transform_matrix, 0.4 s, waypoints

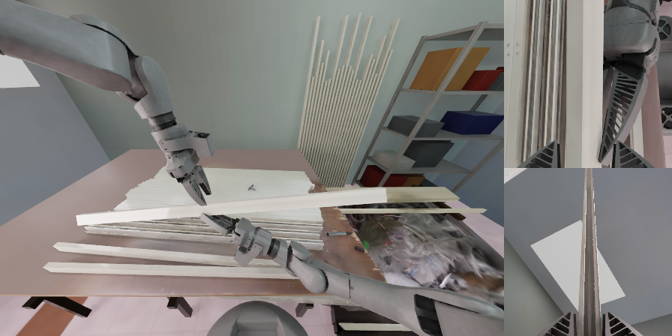R 387 188 236, 31 91 27, -86 14 49, 20. L 395 182 321, 0 -21 -98, -100 5 -1, 40. Base. Camera 52 26 652, 84 0 -54, 0 -100 0
right matrix: -0.410 -0.858 0.308 0.387 0.387 0.142 0.911 0.188 -0.826 0.493 0.274 0.236; gripper: 0.020
left matrix: -0.051 -0.999 -0.002 0.395 -0.976 0.050 -0.210 0.182 0.210 -0.009 -0.978 0.321; gripper: 0.040
base: 0.000 0.000 0.000

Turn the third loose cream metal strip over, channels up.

right matrix: -0.598 -0.680 0.424 0.383 0.450 0.152 0.880 0.198 -0.663 0.717 0.215 0.218; gripper: 0.000
left matrix: -0.053 -0.999 -0.002 0.395 -0.977 0.052 -0.205 0.184 0.204 -0.009 -0.979 0.320; gripper: 0.042
